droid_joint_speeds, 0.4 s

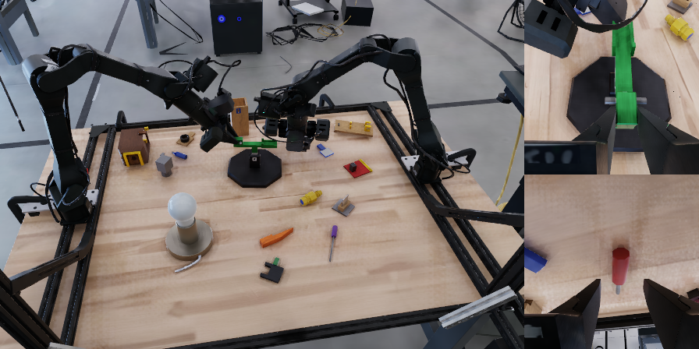R joints -20 118 77 -47 29 -95, 219 -147 34, 48 -15 -87, 30 95 0, 34. L joints 29 99 62 -16 26 29, 136 51 111, -12 -69 -72, -99 17 0, 16. Camera -659 95 726, 72 -11 -69, -15 -99 0

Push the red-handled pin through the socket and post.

[-0.03, 0.03, -0.03, 0.07, 0.00, -0.03, 0.59, 0.00, 0.00, 0.00, 0.00, 0.00, 0.00, 1.00]
